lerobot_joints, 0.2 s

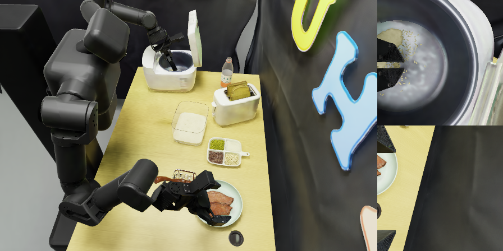R joints 4 -18 -20 -140 -3 77 36, 477 -322 222, 78 23 -58, 27 -96 -2, 108. L joints 77 56 62 -115 98 50 22, 214 565 101, 33 12 -94, 35 -94 1, 11. Camera 360 -706 1071, -3 65 -76, 100 5 0
{"right_j1.pos": 4.1, "right_j2.pos": -18.5, "right_j3.pos": -19.9, "right_j4.pos": -139.6, "right_j5.pos": -3.5, "right_j6.pos": 77.2, "right_j7.pos": 35.7, "right_grip.pos": 100, "left_j1.pos": 77.5, "left_j2.pos": 56.4, "left_j3.pos": 61.6, "left_j4.pos": -115.3, "left_j5.pos": 97.5, "left_j6.pos": 50.1, "left_j7.pos": 21.7, "left_grip.pos": 10}

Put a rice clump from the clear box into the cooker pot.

{"right_j1.pos": 4.1, "right_j2.pos": -18.5, "right_j3.pos": -19.9, "right_j4.pos": -139.6, "right_j5.pos": -3.5, "right_j6.pos": 77.2, "right_j7.pos": 35.7, "right_grip.pos": 100, "left_j1.pos": 76.8, "left_j2.pos": 57.6, "left_j3.pos": 58.9, "left_j4.pos": -114.0, "left_j5.pos": 96.6, "left_j6.pos": 48.1, "left_j7.pos": 21.2, "left_grip.pos": 3}
